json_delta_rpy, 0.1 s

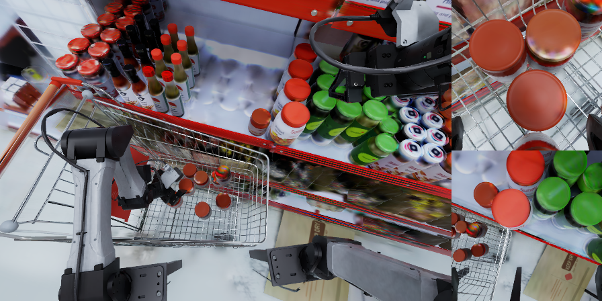R 278 -272 315, 47 0 -88, 1 -100 1, 98. L 314 141 -242, 38 -52 -76, -78 -63 4, 92. Camera 56 6 562, 44 -10 -89, -11 -99 5

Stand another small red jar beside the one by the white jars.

{"left": {"position": {"x": 1.8, "y": -0.2, "z": 2.3}, "rotation": {"roll": 0.0, "pitch": -0.4, "yaw": -0.4}}}
